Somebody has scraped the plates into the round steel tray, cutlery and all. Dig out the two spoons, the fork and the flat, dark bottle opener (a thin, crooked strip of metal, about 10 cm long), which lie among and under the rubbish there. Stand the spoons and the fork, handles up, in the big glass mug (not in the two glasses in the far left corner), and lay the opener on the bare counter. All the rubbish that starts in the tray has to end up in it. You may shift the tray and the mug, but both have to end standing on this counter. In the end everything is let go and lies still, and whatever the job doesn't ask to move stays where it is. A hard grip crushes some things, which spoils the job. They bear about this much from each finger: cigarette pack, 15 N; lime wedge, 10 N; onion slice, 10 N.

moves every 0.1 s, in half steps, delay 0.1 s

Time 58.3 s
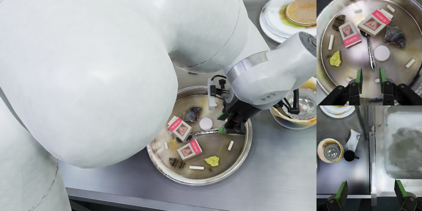C552 R606587315508590543598500482088e563538173 L497675349445583509506492600036e472531290

L478540503e525516493
L483530498
L489522488
L490520484495500495500
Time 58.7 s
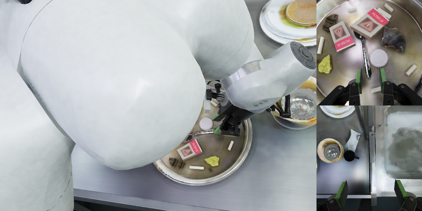C552 R606587315508590544598500482088e563538173 L494680352444582512506490599036e476534291

L488520484493498495500
L488520484493498495500e513504483
L491522486494498493500e518506480
L495524485494498493500
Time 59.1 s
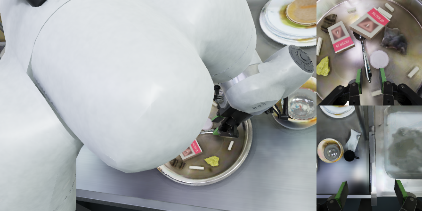C552 R606587315508590544598500482088e563538173 L493682353444582512506490599036e477535290

L496520482493500495500
L498516480493500495500
L496512482492498493500
L499510484492498493500
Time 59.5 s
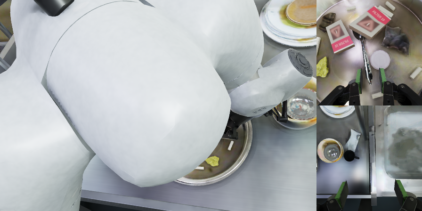C552 R606587315508590544598500482088e563538173 L493683352444582513507489599036e480537289

L497508484492498493500
L499508484492498493500
L497508486493498495500
L496506489495500497500
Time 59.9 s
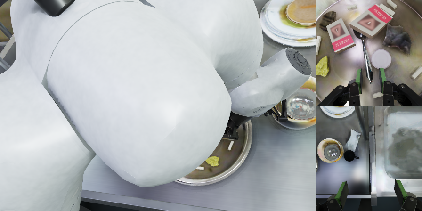C552 R606587315508590544598500482088e563538173 L493684352445583511506491599036e480537289

L496506489
L496506489
L496506489
L496506489
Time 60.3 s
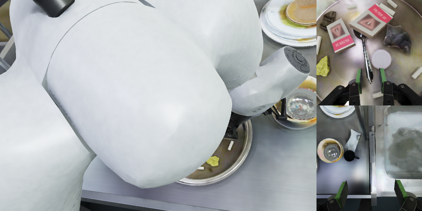C552 R606587315508590544598500482088e563538173 L493684352445583510506492599036e480537288

L496506489
L496506489
L496506489
L496506489
L496506489
L493506487
L493506487498498498464
L493506487498498498464
L493506487498500498466
L490504484498500498481
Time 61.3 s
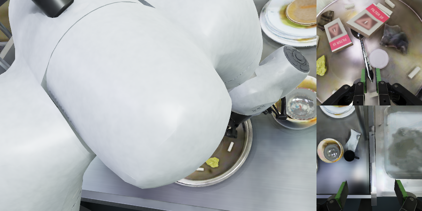C552 R606587315508590544598500482088e563538173 L493684353446583511506491599017e480536288

L490504484498498498486
L490504484498498498486
L491504486498498500486
L493504485
